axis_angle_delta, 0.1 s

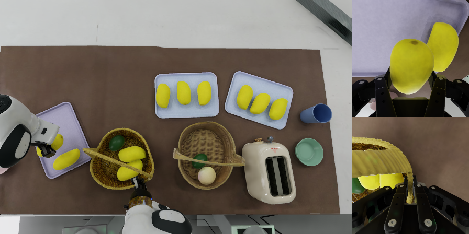R 313 117 74, 31 13 -94, -87 -37 -33, 11. L 455 489 87, -29 19 -94, -81 -57 13, 61. Camera 454 -4 851, 16 -2 -99, 0 -100 2

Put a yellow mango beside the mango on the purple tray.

right gripper: 0.0
left position: 0.0 0.0 -0.1; rotation: 0.42 0.70 0.58 0.4; gripper: 2.2
